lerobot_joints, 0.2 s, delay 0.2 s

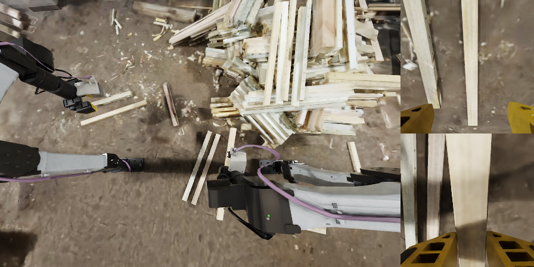R joints 94 93 79 -74 5 104, -9 -106 136, 8 4 -100, -16 -99 -5, 23. L joints 17 95 81 -76 -1 86, 283 488 138, 1 1 -100, -93 -36 -1, 61. Camera 72 1 606, 16 1 -99, 1 -100 -1
{"right_j1.pos": 94.2, "right_j2.pos": 93.2, "right_j3.pos": 78.7, "right_j4.pos": -73.8, "right_j5.pos": 5.0, "right_j6.pos": 103.6, "right_grip.pos": 25, "left_j1.pos": 16.5, "left_j2.pos": 94.5, "left_j3.pos": 81.2, "left_j4.pos": -75.9, "left_j5.pos": -0.7, "left_j6.pos": 85.8, "left_grip.pos": 65}

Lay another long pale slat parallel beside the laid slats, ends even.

{"right_j1.pos": 94.3, "right_j2.pos": 101.4, "right_j3.pos": 76.9, "right_j4.pos": -65.1, "right_j5.pos": 1.7, "right_j6.pos": 111.7, "right_grip.pos": 11, "left_j1.pos": 16.5, "left_j2.pos": 95.7, "left_j3.pos": 80.0, "left_j4.pos": -75.2, "left_j5.pos": -0.1, "left_j6.pos": 85.8, "left_grip.pos": 66}
